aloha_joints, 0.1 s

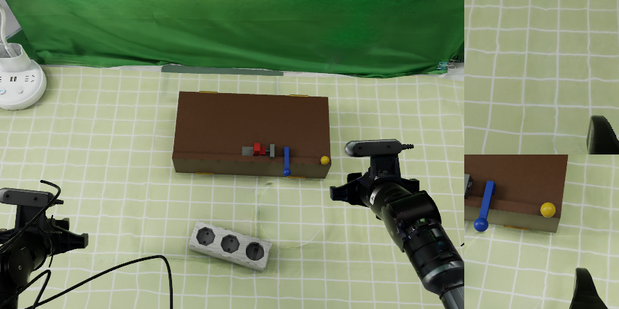R joints 19 81 -61 -8 39 15, 361 -197 194, 56 10 -83, 17 -99 0, 29. L joints 13 55 -40 -11 45 20, 246 332 172, 56 0 -83, 1 -100 1, 23. Camera 11 9 1027, 42 3 -91, 7 -100 0
[0.219, 0.967, -0.691, -0.187, 0.780, 0.343, 0.23, 0.330, 1.416, -1.072, -0.142, 0.679, 0.254, 0.29]

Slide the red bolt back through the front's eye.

[0.219, 0.967, -0.691, -0.187, 0.780, 0.343, 0.23, 0.306, 1.407, -1.052, -0.116, 0.658, 0.209, 0.30]
